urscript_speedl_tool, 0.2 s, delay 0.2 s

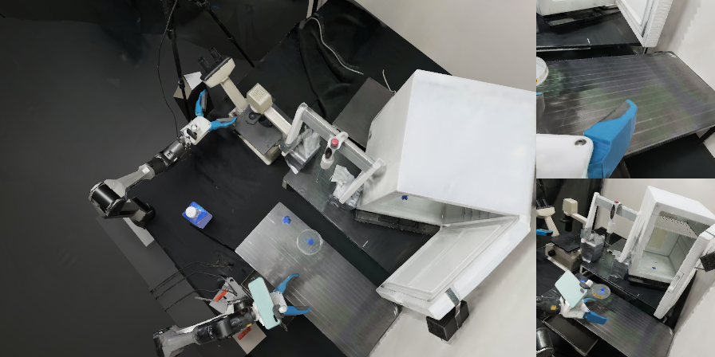R 115 1347 -113, 89 36 27, 35 -16 -92, 100. Camera 1409, 0 98 21, 100 0 0

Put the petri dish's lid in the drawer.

speedl(in_tool([0.047, -0.103, 0.087, 0.33, 0.17, 0.02]), a=5)
rq_move(73)
